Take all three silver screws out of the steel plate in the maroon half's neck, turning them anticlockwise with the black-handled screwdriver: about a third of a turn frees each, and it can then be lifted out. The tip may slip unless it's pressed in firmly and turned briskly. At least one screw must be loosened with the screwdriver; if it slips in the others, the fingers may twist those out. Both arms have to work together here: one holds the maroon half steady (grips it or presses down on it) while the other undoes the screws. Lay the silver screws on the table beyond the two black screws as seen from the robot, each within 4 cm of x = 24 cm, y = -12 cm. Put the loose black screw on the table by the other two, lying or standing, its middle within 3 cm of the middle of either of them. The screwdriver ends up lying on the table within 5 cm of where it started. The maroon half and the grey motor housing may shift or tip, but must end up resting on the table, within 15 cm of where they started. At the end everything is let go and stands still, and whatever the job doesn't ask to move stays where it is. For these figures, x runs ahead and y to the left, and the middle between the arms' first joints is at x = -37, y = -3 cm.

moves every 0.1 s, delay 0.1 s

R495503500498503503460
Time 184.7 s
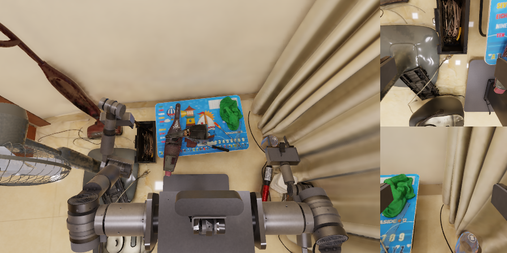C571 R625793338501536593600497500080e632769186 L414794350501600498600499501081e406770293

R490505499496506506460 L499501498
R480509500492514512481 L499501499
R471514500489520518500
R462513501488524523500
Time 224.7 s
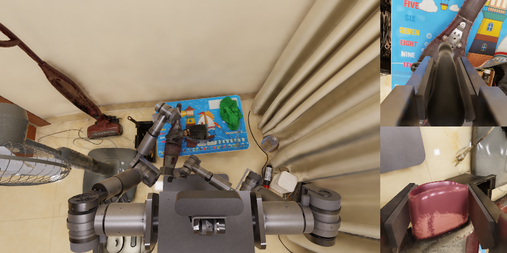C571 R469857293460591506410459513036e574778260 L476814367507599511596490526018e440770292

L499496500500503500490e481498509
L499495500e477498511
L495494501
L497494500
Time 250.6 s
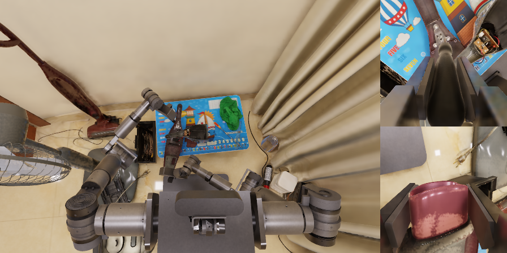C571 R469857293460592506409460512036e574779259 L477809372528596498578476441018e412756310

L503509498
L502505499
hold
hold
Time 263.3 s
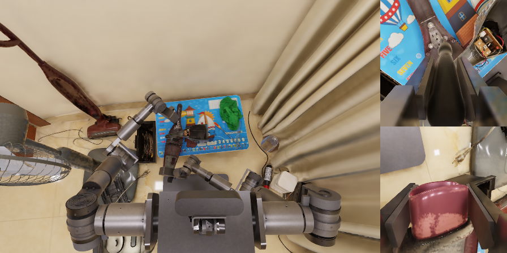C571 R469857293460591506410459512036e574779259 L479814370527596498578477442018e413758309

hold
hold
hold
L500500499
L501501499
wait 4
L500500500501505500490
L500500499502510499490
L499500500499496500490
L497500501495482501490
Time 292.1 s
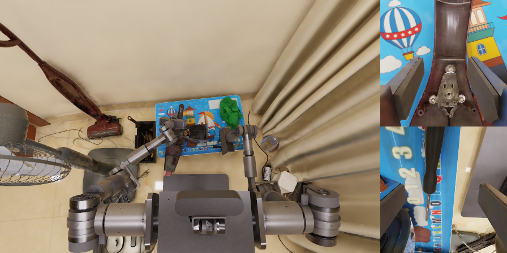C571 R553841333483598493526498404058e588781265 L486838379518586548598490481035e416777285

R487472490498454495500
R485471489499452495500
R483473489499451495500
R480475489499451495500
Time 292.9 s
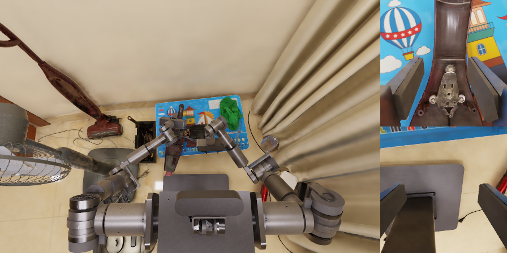C571 R538824321515598490598486511058e586774283 L486838379518586548598490481035e416777285

R471497486506451498500
R471497486506451497500
R470497485507452497500
R470497486507452498500
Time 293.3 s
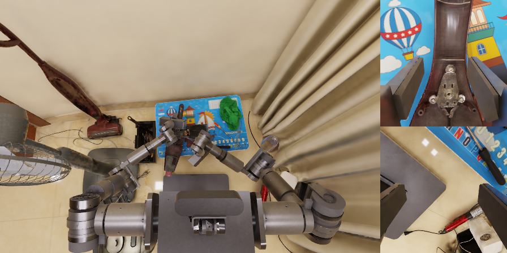C571 R526823315517598512563480575058e585773286 L486838379518586548598490481035e416777285

R470498486506451498500
R470498487506451498500e501502498
R468503485506452499500e503506492
R464508479504453501500
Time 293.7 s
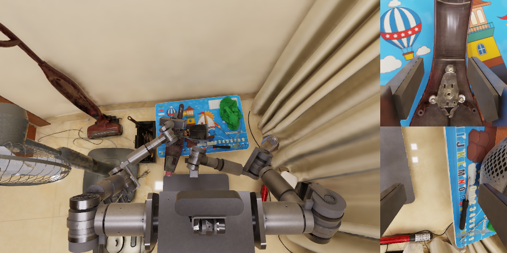C571 R512822310503596529493471595058e586772288 L486838379518586548598490481035e416777285

R460517479503452503500
R457524480503452505500e512508493
R458526480502453505500e509513483
R459529475500455504500
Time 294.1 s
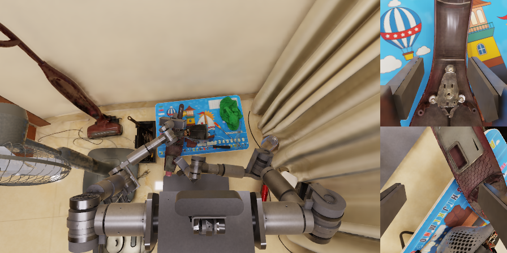C571 R492829300475593526431464562058e589774287 L486838379518586548598490481035e416777285

R466525482501463503500
R473522487501470503500e493504488
R478524492500483502500e489506481
R484527497499496500500
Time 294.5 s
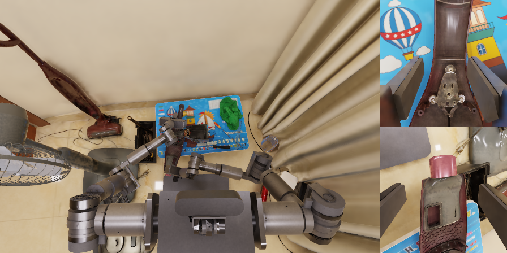C571 R478840293461591510410460517058e588776282 L486838379518586548598490481035e416777285

R488521497
R492516499e489506478
R496508499e494506480
R498502495
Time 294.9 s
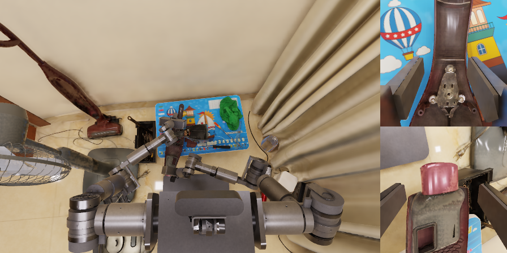C571 R474848293461592508409460515058e583777276 L486838379518586548598490481035e416777285

hold
hold
hold
R498506501 L502503500500499501476
R496511502 L504505500500499503476
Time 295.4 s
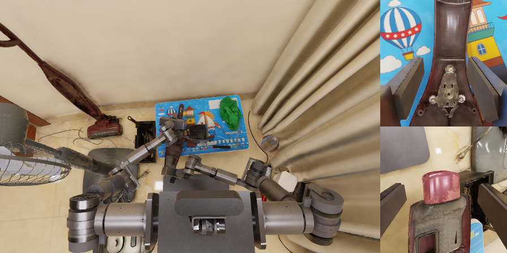C571 R473849293460592508410460516058e582778272 L486838379517586548598490482019e418777285

R494515501499500500500e490503480 L507508499500500504493
R493517500e487503475 L508510500500500504500
R493515495 L505508500
R494513497 L503505500e507502496
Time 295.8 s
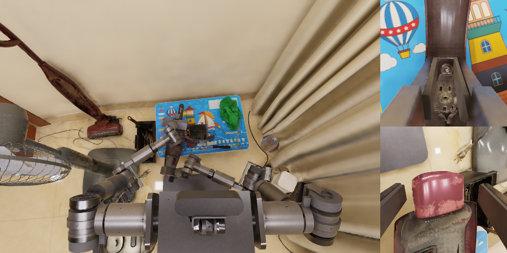C571 R471855294460592507410460515058e579778268 L488842379513587548598495482013e421777286

R496507500e493500489 L500502500e505502495
Re497502490
R499499497
hold
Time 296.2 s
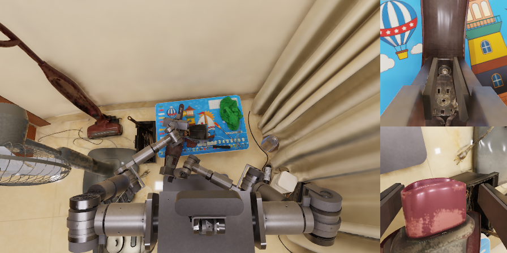C571 R470857294460592507410460515058e576778265 L488843379513587548598495482013e423777285

hold
R500500500500500500495
R500500500500500500495
R500500500500500500494
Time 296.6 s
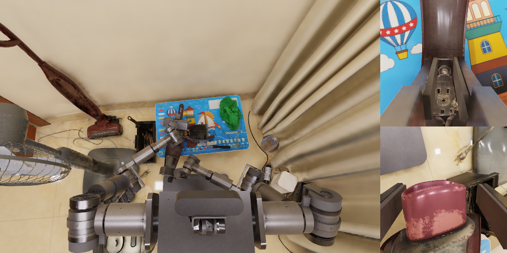C571 R470857293460591507410460516055e576778265 L488843379513587548598495482013e423777285

R500500500500500500494
R500500500500500500494
R500500500500500500494
R500500500500500500494
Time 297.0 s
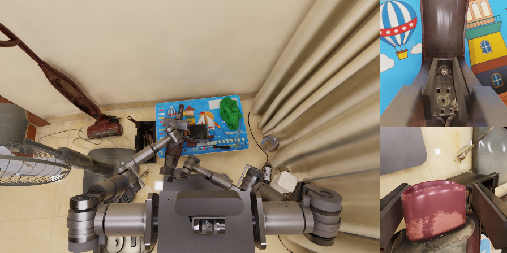C571 R470857293460591507410460516047e576778265 L488843379513587548598495482013e423777285

R500500500500500500494
R500500500500500500494
R500500500500500500494
R500500500500500500494
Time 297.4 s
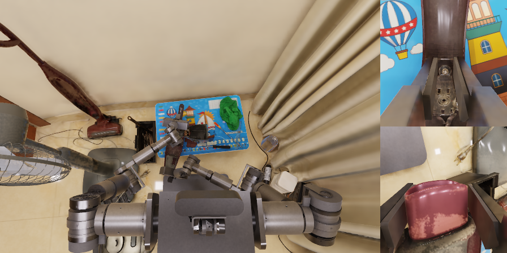C571 R470857293460591507410460516038e576778265 L488843379513587548598495482013e423777285

R500500500500500500494
R500500500500500500495
R500500500500500500495
R500500500500500500507
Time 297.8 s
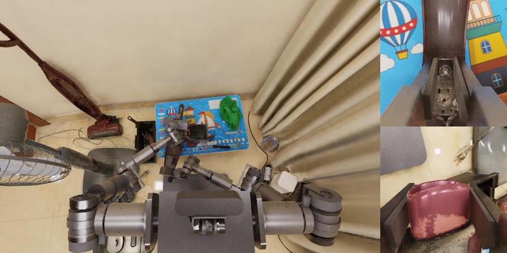C571 R470857293460591507410460516037e576778265 L488843379513587548598495482013e423777285

hold
hold
hold
L501503501
L501504501
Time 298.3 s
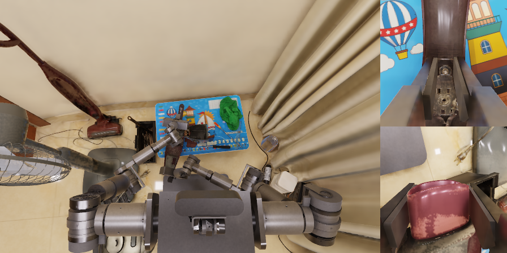C571 R470857293460591507410460516037e576778265 L488843379513587548598495482013e423777285

L500504500
L500503500
hold
hold
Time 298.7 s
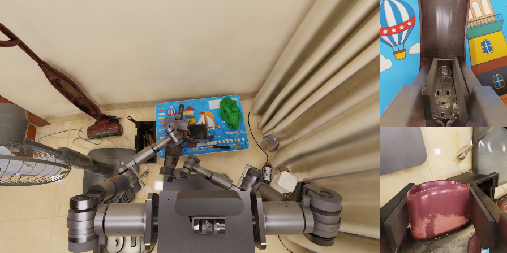C571 R469857293460591507410460516037e576778265 L489844379513587548598495482013e423777285

hold
hold
L500497500
L500493499
L500495499
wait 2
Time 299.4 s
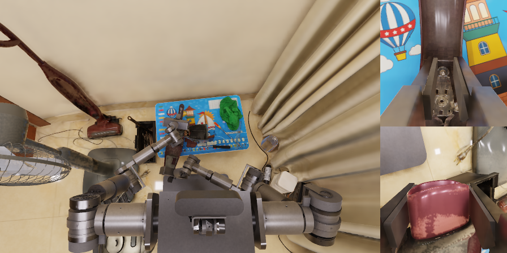C571 R469857294460591507410460516037e576778265 L489842379513587548598495482013e423777285

L500500501
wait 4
L499503500
L499505499
L499505500
L499505501
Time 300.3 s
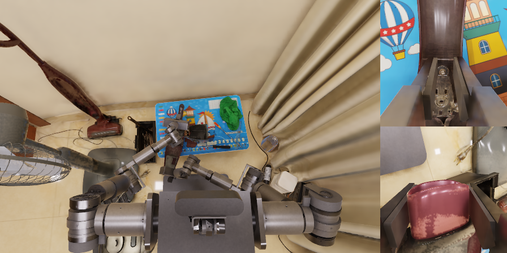C571 R469857294460591507410460516037e576778265 L489843379513587548598495482013e423777285

L499502500
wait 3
L499502501
L498502501
hold
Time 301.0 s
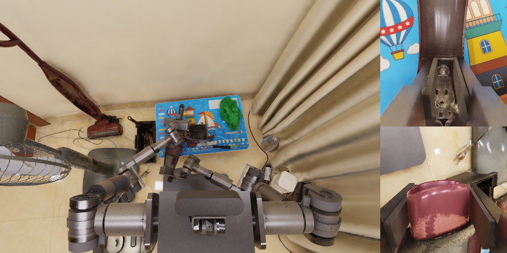C571 R469857294460591507410459516037e576778265 L489844379514587548598495481013e423777285

hold
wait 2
L500497500
L500493499
L499495500
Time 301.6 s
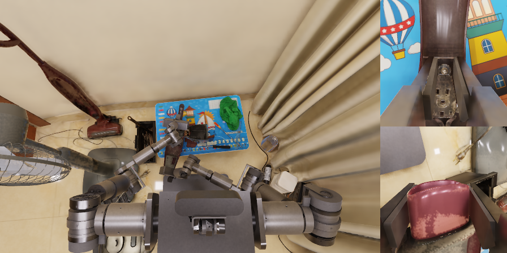C571 R469857294460591507410459516037e576778265 L488844379513587548598495482013e423777285

L499498501
L499500501
L500501500
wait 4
L500502501
L501504502
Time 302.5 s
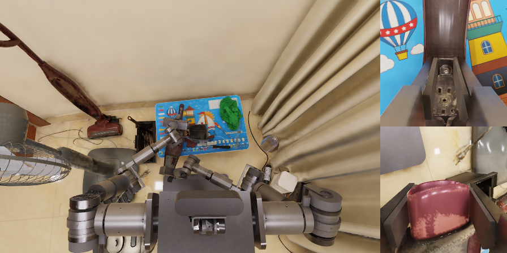C571 R469857294460591507410459516037e576778265 L488843379513587548598495482013e423777285

L501504501
L500503500
hold
hold
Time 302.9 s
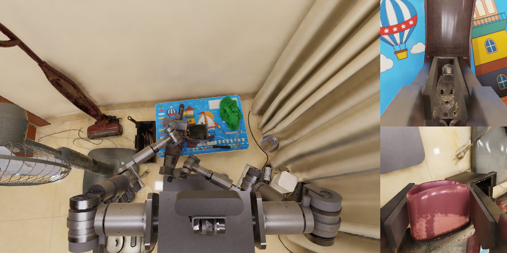C571 R469857294460591507410459516037e576778265 L488845380513587548598496482013e423777285

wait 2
L500497500
L500493499
L502494500
L504498501
L502500501
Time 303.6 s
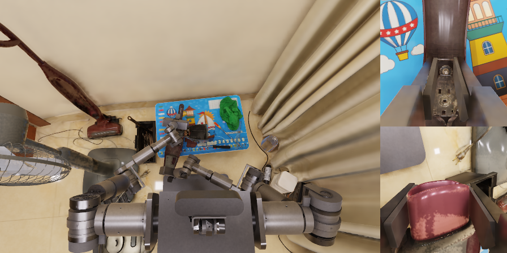C571 R469857294460591507410459515037e576778265 L488843380513587548598495482013e423777285

L501501500
hold
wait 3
L501501500
L501502500
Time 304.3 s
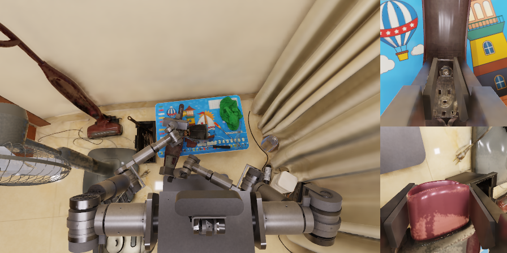C571 R469857294460591507410459515037e576778265 L488844380513587548598496482013e423777285

L501502500
L500503500
hold
hold
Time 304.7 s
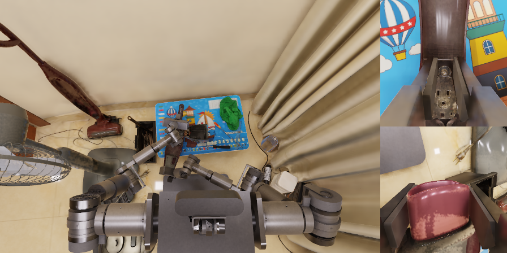C571 R469857294460591507410459515037e576778265 L488844380513587548598496482013e423777285

hold
hold
L500500500500500500495
L500500500500500500495
L500500500500500500495
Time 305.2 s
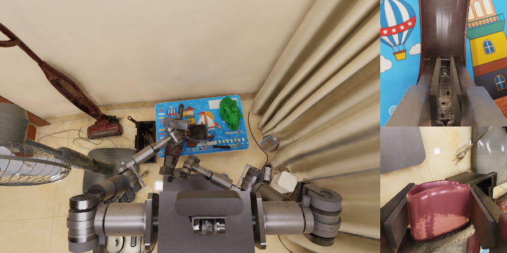C571 R469857294460591507410459515037e576778265 L488845380513587548598495482006e423777285

L500500500500500500495
hold
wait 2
L500500500500500500508
hold
